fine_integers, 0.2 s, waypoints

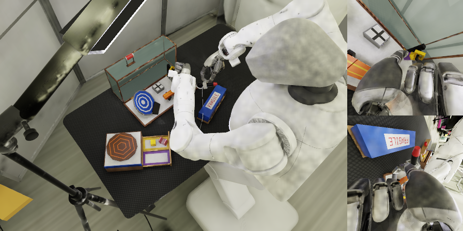R 431 -75 96, -44 57 -69, -78 14 61, 20, tips -38 -83 197, -37 -111 197, -18 -77 99, 1 -78 93, 19 -85 82. L 614 14 70, 92 14 -37, 16 -99 1, 21, tips -45 83 195, -44 112 196, -21 74 101, -1 77 95, 18 83 84. Camera -48 557 1043, 40 -33 -86, -64 -76 0
43105,-7535,9608,16326,-23467,-12115,2022,-3808,-8338,19650,-3660,-11069,19746,-1843,-7687,9944,126,-7831,9313,1904,-8479,8184,61430,1357,7040,-25301,-2072,-17095,2072,-4470,8291,19455,-4386,11190,19582,-2093,7403,10121,-95,7662,9468,1754,8302,8350

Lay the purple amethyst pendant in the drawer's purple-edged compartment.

43094,-7546,9598,16338,-23448,-12124,0,-3845,-8272,19684,-3654,-11051,19739,-1844,-7689,9943,127,-7829,9315,1904,-8480,8184,61194,1555,7138,-25307,-2086,-17050,0,-4471,8290,19456,-4386,11191,19582,-2093,7403,10121,-98,7666,9464,1754,8303,8350
